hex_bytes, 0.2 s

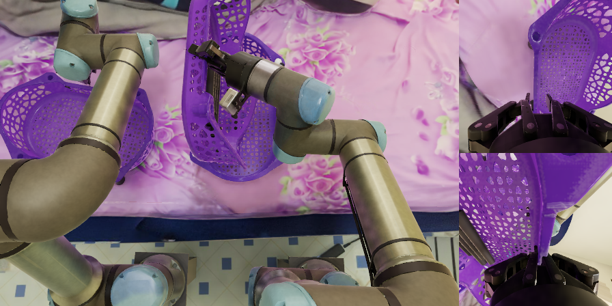R -86 634 409, -78 28 56, -34 -94 0, 5. L -444 888 491, -33 94 -6, -20 -13 -97, 40. Camera 1039, -1 96 26, 100 2 0

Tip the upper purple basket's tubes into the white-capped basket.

7B47877856BC7FF8C8FFF8008008008008008008C2
